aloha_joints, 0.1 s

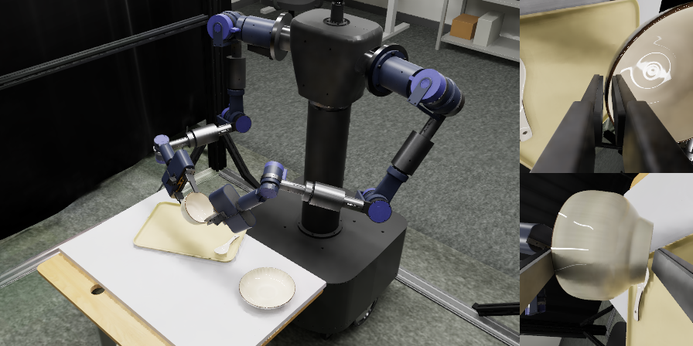R joints 103 -97 -53 -81 67 87 -27, 497 -174 172, 37 90 -22, 32 -34 -88, 77. L joints 53 94 -52 -74 -41 60 -64, 504 -75 133, 15 -73 -67, 13 -66 74, 6. Camera 1499 1040 1343, -62 -55 -56, -67 75 0
[0.923, 1.633, -0.907, -1.286, -0.718, 1.045, -1.109, 0.07, 1.795, -1.688, -0.924, -1.406, 1.162, 1.514, -0.474, 0.86]

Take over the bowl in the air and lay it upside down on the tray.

[0.923, 1.634, -0.907, -1.286, -0.718, 1.045, -1.109, 0.34, 1.794, -1.687, -0.927, -1.406, 1.164, 1.512, -0.473, 0.41]
